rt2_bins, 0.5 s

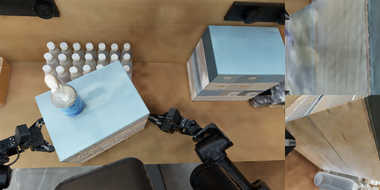R 300 -211 114, 57 65 -50, 76 -66 0, 0. L 367 191 115, 18 -85 -50, -98 -21 -1, 107. Camera 136 -53 944, 32 -18 -93, -31 -95 7

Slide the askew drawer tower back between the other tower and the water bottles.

0 126 135 128 128 128 127 255 130 120 128 128 128 128 0
